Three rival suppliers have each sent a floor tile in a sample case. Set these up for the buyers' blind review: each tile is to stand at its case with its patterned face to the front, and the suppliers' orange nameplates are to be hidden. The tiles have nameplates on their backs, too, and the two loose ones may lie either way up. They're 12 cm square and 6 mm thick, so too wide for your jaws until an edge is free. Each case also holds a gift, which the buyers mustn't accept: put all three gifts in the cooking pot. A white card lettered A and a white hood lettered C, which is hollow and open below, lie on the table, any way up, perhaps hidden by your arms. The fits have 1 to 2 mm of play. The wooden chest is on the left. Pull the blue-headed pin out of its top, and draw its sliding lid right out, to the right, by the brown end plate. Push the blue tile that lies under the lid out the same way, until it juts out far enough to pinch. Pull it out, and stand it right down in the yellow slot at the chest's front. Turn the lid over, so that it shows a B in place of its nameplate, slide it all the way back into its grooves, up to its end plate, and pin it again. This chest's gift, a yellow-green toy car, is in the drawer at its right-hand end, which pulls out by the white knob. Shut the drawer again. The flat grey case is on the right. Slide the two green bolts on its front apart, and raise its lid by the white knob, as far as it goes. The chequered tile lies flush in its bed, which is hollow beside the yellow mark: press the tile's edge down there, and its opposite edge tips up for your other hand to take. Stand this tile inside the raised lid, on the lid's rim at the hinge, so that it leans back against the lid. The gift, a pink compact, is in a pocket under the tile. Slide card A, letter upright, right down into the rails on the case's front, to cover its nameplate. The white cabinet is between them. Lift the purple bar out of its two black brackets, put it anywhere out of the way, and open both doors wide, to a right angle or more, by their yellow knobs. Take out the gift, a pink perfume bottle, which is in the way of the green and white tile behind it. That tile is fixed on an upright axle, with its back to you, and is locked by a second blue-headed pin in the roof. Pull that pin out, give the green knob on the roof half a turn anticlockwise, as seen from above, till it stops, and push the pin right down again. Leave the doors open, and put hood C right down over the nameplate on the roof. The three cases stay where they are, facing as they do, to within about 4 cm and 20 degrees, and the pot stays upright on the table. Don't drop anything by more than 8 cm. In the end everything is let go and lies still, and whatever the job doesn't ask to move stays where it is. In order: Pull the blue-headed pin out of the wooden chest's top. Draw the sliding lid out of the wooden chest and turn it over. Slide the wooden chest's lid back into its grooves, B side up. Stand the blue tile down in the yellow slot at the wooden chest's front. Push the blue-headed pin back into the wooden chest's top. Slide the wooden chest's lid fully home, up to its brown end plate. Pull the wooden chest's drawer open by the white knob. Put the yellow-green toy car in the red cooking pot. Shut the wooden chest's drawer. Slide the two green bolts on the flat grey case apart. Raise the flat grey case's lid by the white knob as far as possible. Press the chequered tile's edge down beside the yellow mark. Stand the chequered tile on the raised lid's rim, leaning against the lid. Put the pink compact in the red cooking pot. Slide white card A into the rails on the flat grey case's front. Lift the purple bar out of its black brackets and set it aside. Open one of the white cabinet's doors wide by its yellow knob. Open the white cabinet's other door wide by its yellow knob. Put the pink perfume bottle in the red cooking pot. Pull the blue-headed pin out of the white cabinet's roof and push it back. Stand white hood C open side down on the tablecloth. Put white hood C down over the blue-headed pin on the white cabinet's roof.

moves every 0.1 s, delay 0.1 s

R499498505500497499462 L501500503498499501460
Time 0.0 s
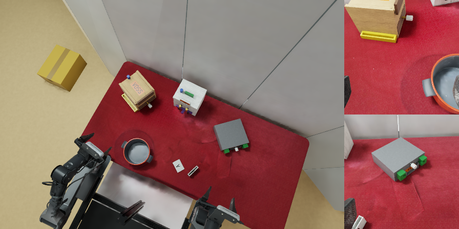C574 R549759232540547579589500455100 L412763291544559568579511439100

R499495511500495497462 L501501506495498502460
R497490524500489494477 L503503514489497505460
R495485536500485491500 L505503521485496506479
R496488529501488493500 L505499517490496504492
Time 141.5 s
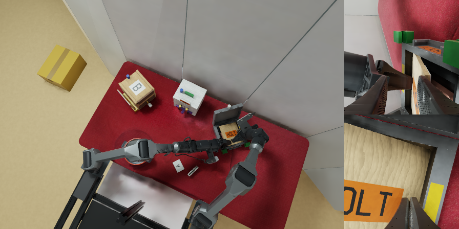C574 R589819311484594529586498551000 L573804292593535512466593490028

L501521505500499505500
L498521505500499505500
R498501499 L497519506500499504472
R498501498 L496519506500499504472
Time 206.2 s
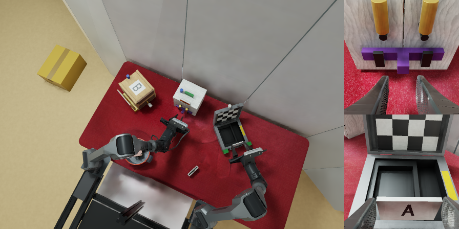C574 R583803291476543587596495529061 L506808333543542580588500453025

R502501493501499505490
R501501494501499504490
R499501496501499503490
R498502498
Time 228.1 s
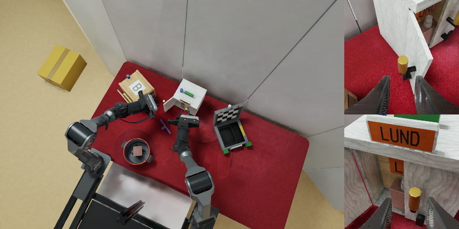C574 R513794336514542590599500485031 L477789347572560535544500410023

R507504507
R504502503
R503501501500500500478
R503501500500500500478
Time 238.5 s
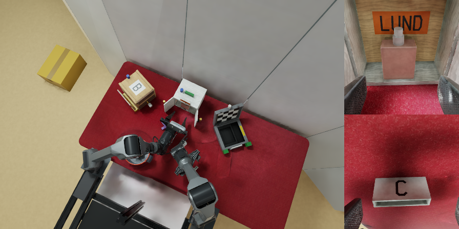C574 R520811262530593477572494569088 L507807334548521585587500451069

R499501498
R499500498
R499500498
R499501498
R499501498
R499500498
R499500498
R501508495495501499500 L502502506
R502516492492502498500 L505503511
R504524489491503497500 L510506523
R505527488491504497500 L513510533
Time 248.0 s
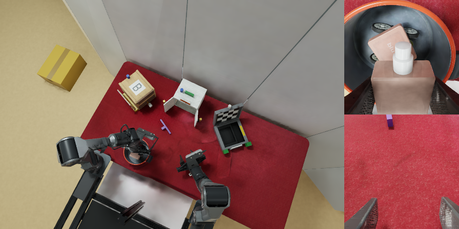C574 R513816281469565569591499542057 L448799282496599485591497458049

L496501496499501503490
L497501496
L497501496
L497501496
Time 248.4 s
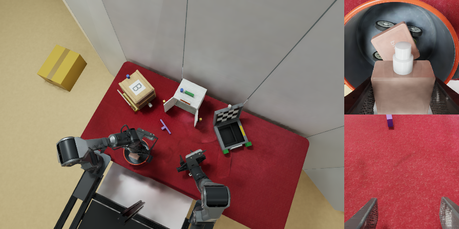C574 R513816281469565569591499542057 L447799282495599485591499458049

L497501496499501502490
L497501496
L497501497
L497501497
L497501497
L497501497
L497501497
R500500499498499498531 L495506498
R501500497497498496531 L494512498
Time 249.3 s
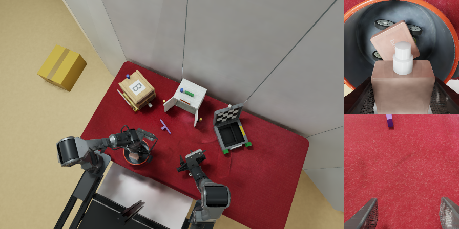C574 R513816280469566569591499542064 L447799281494599485591499458049

R502499493494496490517 L494521499
R503496493492494486500 L496528501
R504494491490493483500 L499528502
R507494490488494482500 L501524502
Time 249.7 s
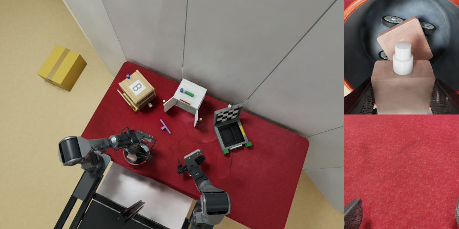C574 R514817277472574561588493548088 L444805281491598485590501457049

R507494489486495482500 L502517501
R507493489485496482500 L502512500
R507493489484497483500 L502508500
R507492488483497484500 L502505500
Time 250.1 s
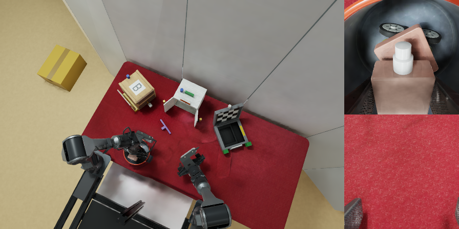C574 R516816273485587546581484557088 L444809281492599486590501457049

R506492488482498485500 L502504500499500500515
R505492488481498486500 L502504500499500500515
R504492487481499487500 L502503500499499500510
R504494486479499487500 L502503500
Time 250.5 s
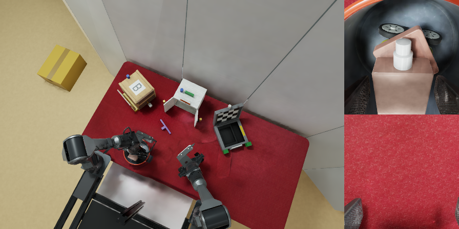C574 R519814269500596528575481564088 L444810281492599486590501456063

R503495485478500487500 L503496500
R503495485477501487500 L503490500
R503495485477502488500 L506478503499501498500
R503494485477502488500 L510469505499502496500
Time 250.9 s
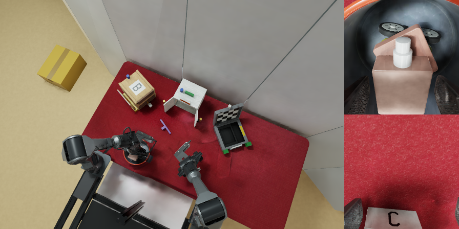C574 R520813266515599506571485568088 L444808281492599485590501456063

R502494485478502489500 L518470512500506491500
R501493485478502490500 L524476518501509487500
R500494488483502492500 L529481524502511484500
R499494490487502494500 L533484527503512482500
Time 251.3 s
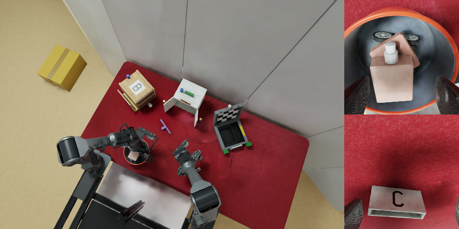C574 R522812263527595483571492570088 L449800285500599486586493450063

R497495493492501497500 L526489520503509486500
R497496495495501499500 L527488523505509485500
R496496496497501500500 L529487528506509484500
R496496497 L525488525506508486500
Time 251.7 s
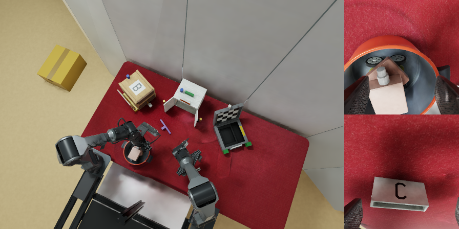C574 R522812262531592476571495570088 L456796292512599488578483440063

R497496497 L525486528507508486466
R497496497 L525485532509509486466
R497497497 L522487528508508488481
R497497497 L522486531510508488500
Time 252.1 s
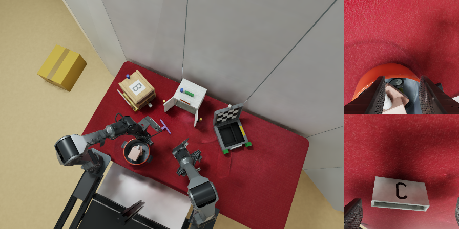C574 R522812262530592475571495570088 L462792300525597494569478431031

R497496497 L522485534511508487500
R497496497 L519487531509507489500
R497497497 L520486533510507489500
R497497497 L522484536511508489500
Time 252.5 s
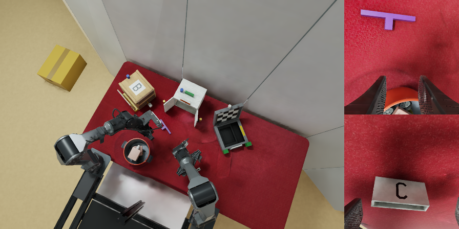C574 R522812262530592475571495570088 L467787309535594501559478422030

R497497497 L519487531509507490500
R497497497 L524488531507509490500
R497496497 L529489532505511489500
R497497498 L527491528504509490500
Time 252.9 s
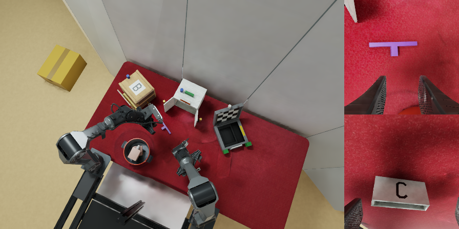C574 R522811261531592475571496570088 L473783318545589504549480415030

R497498499 L528492527504510489500
R498498499 L530492528503511488500
R498499499 L527493526503511489500
R499499499 L527493528503511488500
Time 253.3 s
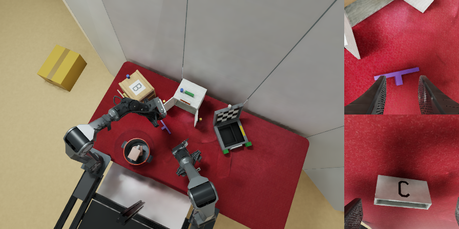C574 R522811261530592474572496570088 L482781327555583502536479409030

R499499499 L528492531504511487500
R498499499 L523493527504510489500
R498499499 L522492529506509487500
R499499499 L522491533507509486500
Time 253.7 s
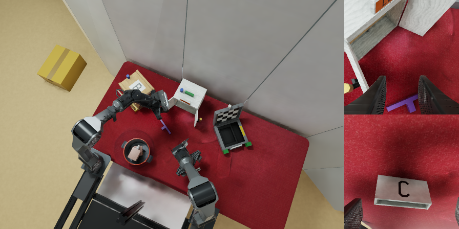C574 R522811261530592474571496570088 L490779336565576499522480405030

R499499499 L518492528506507488500
R499499499 L517491530507507487500
R499499499 L515491530508507487500
R499499499 L514491529508506487500
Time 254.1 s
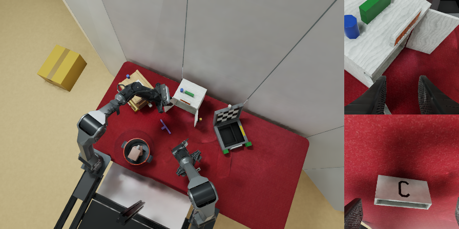C574 R522811261530592474571496570088 L495777345574567498511485402030

L511492526507504489500
L509492523506503490500
L507493520506502491500
L505494518505502492500
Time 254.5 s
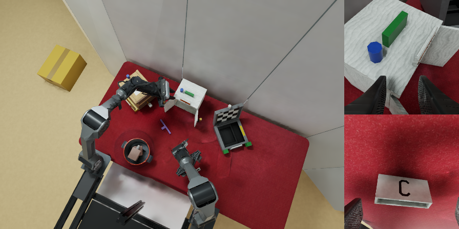C574 R522811261531592474571496570088 L499775353581559499504493400030

L504495515504502494500
L503496512503501495500
L503496511502501495500
L503496512502501495500
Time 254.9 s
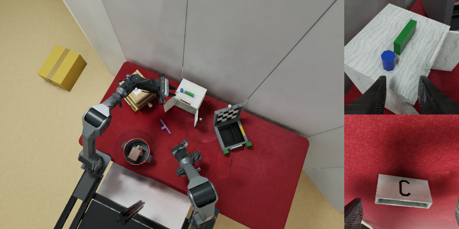C574 R522811261530592474571496570088 L500774356583555500501497400030

L503496513503500495500
L502497512502500495500
L502497509501500496500
L501498507
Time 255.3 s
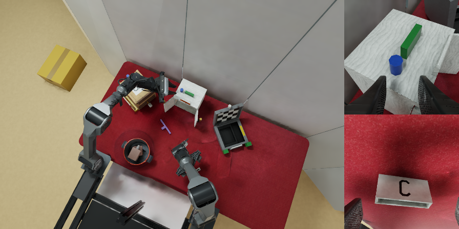C574 R522811261530592474571496570088 L500774359585552500500500400030

L500498505
L500498504
L500498504
L501498504
L500498504
L500498504
L501498504
L500498504
L500498504
L500499504
L500498504
R501502499499504499500 L507501505
R502504497498508499500 L513504506
R505508494496515499500 L521507506501499498500
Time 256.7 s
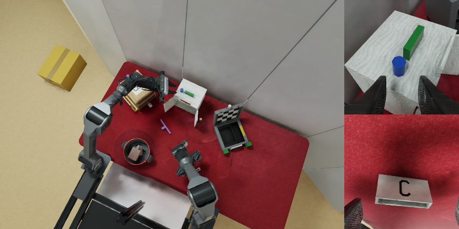C574 R521811261530591473572496569088 L501774360586552500500501400030

R507511492494520499500 L527510505
R508513492494519499500 L524508504
R507514492495515499500 L517506504
R506515492497509499500 L509502505499498498500
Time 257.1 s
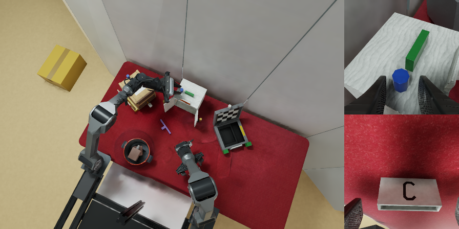C574 R523814259526589463583499555088 L507777360586552500499502400030

R506516493499505499500 L505500506500498498500
R505515493 L504499506500498498500
R505513493 L503499505500498498500
R504509495 L503499505500498498477
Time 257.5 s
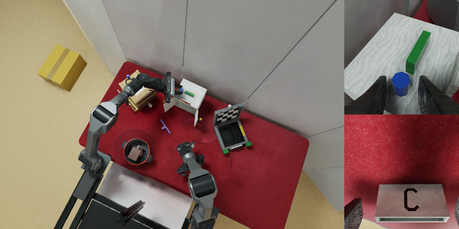C574 R524818257524589460586499551088 L508778360586551500499502400030

R504506497 L503499505500498498477
R504504498 L503499505500498498490
R504504497 L503499505500498498492
R504503497 L503500505500498498492
